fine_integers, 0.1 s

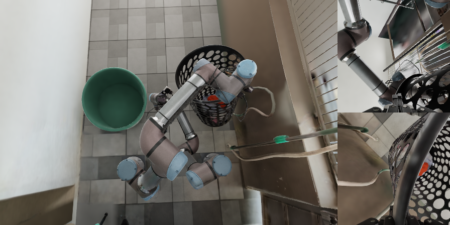R -417 389 749, -10 29 -95, -67 -73 -15, 11. L -425 -5 552, 36 42 83, -9 90 -42, 0. Camera -41 -32 1731, -25 1 -97, 4 100 0
-41722,38906,74874,-26986,10194,2921,1133,-42481,-519,55191,-4449,3798,99,0

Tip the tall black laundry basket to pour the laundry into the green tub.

-44784,33956,84971,-26676,8137,2679,1,-45048,526,51137,-3574,3816,-352,22
